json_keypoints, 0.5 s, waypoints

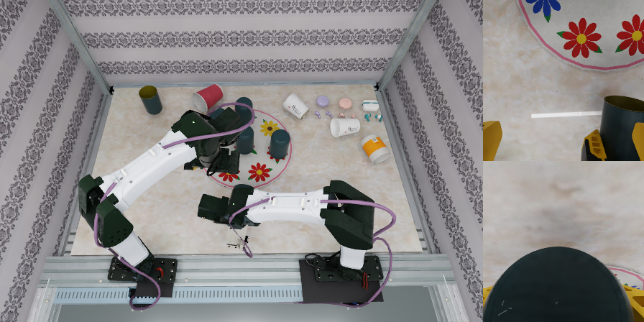R 162 10 83, 44 -4 -90, 13 99 2, 67. L 249 88 210, 25 1 -97, -8 -100 -3, 92. Camera -162 -1 955, 50 1 -87, 0 -100 -1
{"right": {"points": [109.8, 14.8, 190.7, 156.5, -33.4, 82.2, 168.0, 52.6, 83.6]}, "left": {"points": [218.4, 86.3, 326.3, 244.7, 32.1, 208.4, 253.1, 143.5, 212.1]}}

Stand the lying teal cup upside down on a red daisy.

{"right": {"points": [112.0, 13.6, 191.3, 156.5, -30.2, 81.4, 169.2, 48.5, 84.1]}, "left": {"points": [223.4, 90.9, 325.8, 250.1, 38.3, 208.5, 258.3, 144.2, 211.1]}}
